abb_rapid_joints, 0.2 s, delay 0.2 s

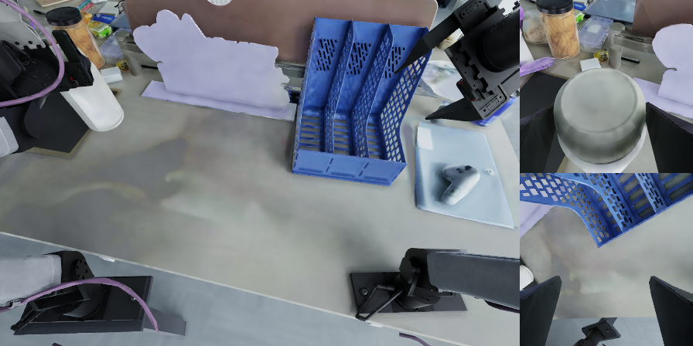R joints -2 69 92 -79 -6 51, 245 -272 300, 56 9 -82, -63 -60 -49, 87. L joints 12 73 40 31 4 0, 418 384 234, 99 13 -5, 13 -99 1, 82. Camera -85 -5 555, 56 -3 -83, -3 -100 2
T_ROB_R: MoveAbsJ [-2.1,69.4,92.4,-79.1,-6.4,51.1], vmax, fine, tool0;
T_ROB_R: g_MoveTo 86.5;
T_ROB_L: MoveAbsJ [11.8,73.5,40.0,30.9,4.3,-0.2], vmax, fine, tool0;
T_ROB_L: g_MoveTo 81.7;

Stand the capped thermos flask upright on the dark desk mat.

T_ROB_R: g_MoveTo 87.0;
T_ROB_L: MoveAbsJ [19.2,85.0,46.0,35.7,4.2,0.6], vmax, fine, tool0;
T_ROB_L: g_MoveTo 40.8;
